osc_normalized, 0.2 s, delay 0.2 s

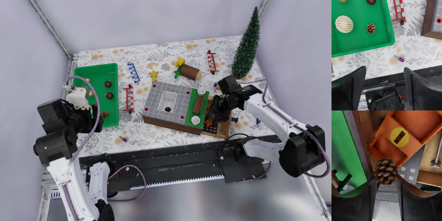R 170 -188 93, 21 27 -94, -39 -86 -33, 33. L 153 301 251, 73 -15 -66, -19 -98 1, 63. Camera -167 44 881, 46 -3 -89, -11 -99 -2

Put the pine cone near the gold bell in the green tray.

[-0.002, 0.000, 0.001, 0.000, 0.000, 0.000, 1.00, 0.000, 0.000, 0.000, 0.000, 0.000, 0.000, -0.50]
